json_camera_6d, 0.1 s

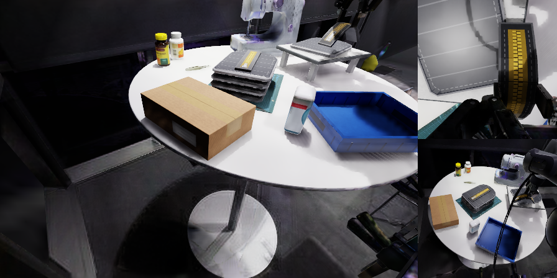R 415 -352 602, -5 77 63, 50 57 -66, 43. Camera 273, 4 -78 -63
{"arm": {"position": [0.415, -0.352, 0.602], "rotation": [0.865, -0.286, 0.412, 0.500, 0.566, -0.655], "gripper": 0.043}}

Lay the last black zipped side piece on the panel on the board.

{"arm": {"position": [0.420, -0.381, 0.640], "rotation": [0.830, -0.328, 0.452, 0.557, 0.541, -0.631], "gripper": 0.003}}
